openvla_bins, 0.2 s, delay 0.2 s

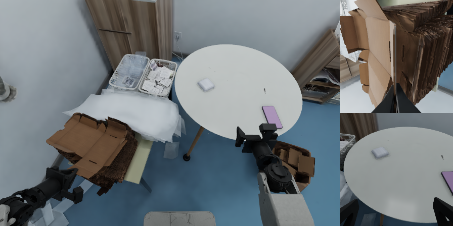R 317 65 661, 2 -61 79, 100 2 -2, 89. L -356 218 629, 23 -18 96, -25 94 24, 2. Base. Camera 834, 0 -52 -85

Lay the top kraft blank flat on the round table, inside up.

128 128 128 128 128 128 252 123 128 121 150 133 125 0 128 128 128
